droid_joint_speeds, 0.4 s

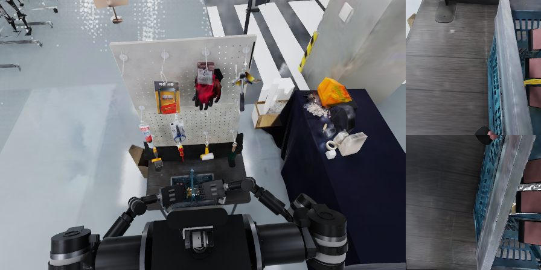R joints 133 -77 -143 -74 -85 -50 88, 396 -102 110, -48 27 -83, 76 60 -24, 54, tips -31 92 157, -25 145 172, -30 168 149, -28 186 121. L joints 62 72 132 87 103 45 84, 392 172 110, -37 -29 -88, -87 45 22, 66, tips -30 -97 155, -17 -165 176, -22 -188 152, -21 -206 123. Camera -95 -6 1571, 56 -4 -83, -8 -100 -1

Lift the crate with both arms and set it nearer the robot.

[0.01, 0.12, 0.06, -0.28, -0.09, -0.07, 0.25, 0.40, 0.006, -0.002, 0.009, 0.030, 0.044, 0.039, 0.030, 0.047, 0.039, 0.031, 0.051, 0.038, 0.01, -0.10, -0.08, 0.26, 0.08, 0.12, -0.23, 0.34, 0.006, 0.001, 0.008, 0.029, -0.036, 0.027, 0.027, -0.038, 0.026, 0.026, -0.038, 0.024]
